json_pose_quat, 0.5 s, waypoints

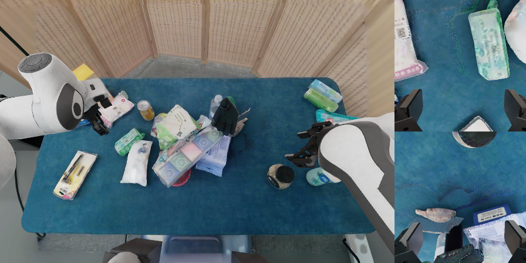R 457 -256 270, 17 31 -93, -88 48 0, 75. L 498 401 172, 0 0 -100, -78 -62 0, 75. Camera 244 12 848, 36 5 -93, 12 -99 -1
{"right": {"position": [0.457, -0.256, 0.270], "rotation": [0.157, -0.501, 0.846, 0.091], "gripper": 0.075}, "left": {"position": [0.498, 0.401, 0.172], "rotation": [0.000, -0.901, 0.434, 0.002], "gripper": 0.075}}

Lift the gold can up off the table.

{"right": {"position": [0.492, -0.070, 0.277], "rotation": [0.305, -0.477, 0.805, 0.178]}, "left": {"position": [0.625, 0.290, 0.159], "rotation": [-0.002, -0.770, 0.638, 0.000]}}
